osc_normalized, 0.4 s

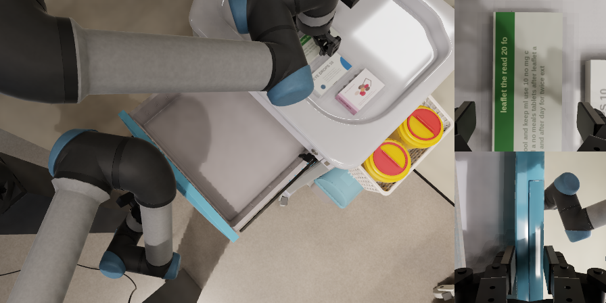R 312 15 -157, 77 0 64, -64 -1 77, 23. L 804 -5 55, 25 0 -97, 1 -100 0, 76. Camera 350 -197 755, 16 17 -97, 73 -68 0

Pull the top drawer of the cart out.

[-0.087, -0.001, -0.106, 0.000, 0.000, 0.000, 0.44, 0.030, 0.000, -0.093, 0.000, 0.000, 0.000, -0.79]
